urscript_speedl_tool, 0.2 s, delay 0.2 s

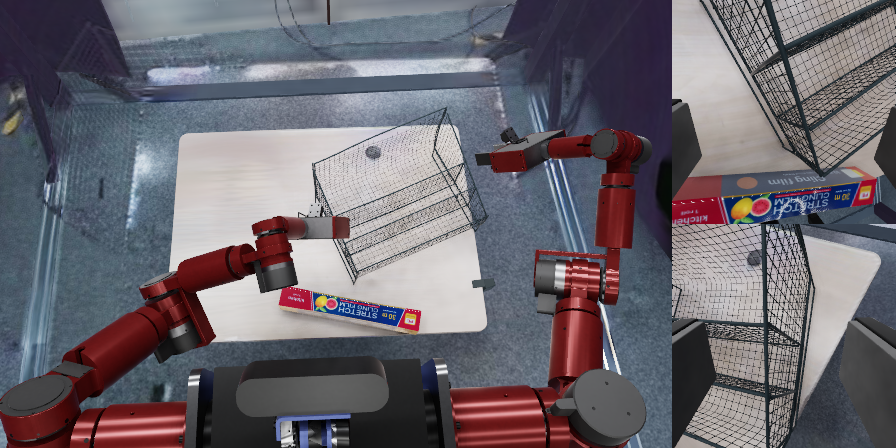R 350 1063 584, -54 77 35, 79 32 52, 55. L -27 1086 409, 35 88 32, 94 -34 -10, 78. Camera 1291, -1 93 36, 100 1 0

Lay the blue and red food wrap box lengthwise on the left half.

speedl(in_tool([0.000, 0.000, -0.001, 0.00, 0.00, 0.00]), a=5) # right
rq_move(78) # right
speedl(in_tool([-0.115, 0.058, 0.009, -0.45, 0.08, 1.17]), a=5) # left
rq_move(0) # left
